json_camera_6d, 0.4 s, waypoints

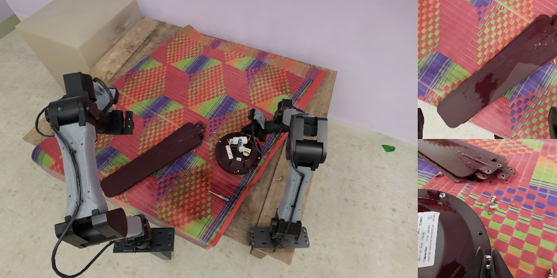R 151 -36 1021, -87 10 49, 18 -84 51, 7. L -288 -42 739, 1 5 100, 100 -1 -1, 98. Camera 923, -2 -53 -85
{"right": {"position": [0.151, -0.036, 1.021], "rotation": [-0.461, -0.530, -0.712, 0.184, -0.842, 0.507], "gripper": 0.007}, "left": {"position": [-0.288, -0.042, 0.739], "rotation": [-0.010, -0.999, 0.053, 1.000, -0.011, -0.009], "gripper": 0.098}}

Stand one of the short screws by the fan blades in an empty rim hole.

{"right": {"position": [0.151, -0.029, 1.029], "rotation": [-0.460, -0.540, -0.705, 0.183, -0.835, 0.520], "gripper": 0.001}, "left": {"position": [-0.288, -0.042, 0.738], "rotation": [-0.010, -0.999, 0.053, 1.000, -0.010, -0.009], "gripper": 0.098}}
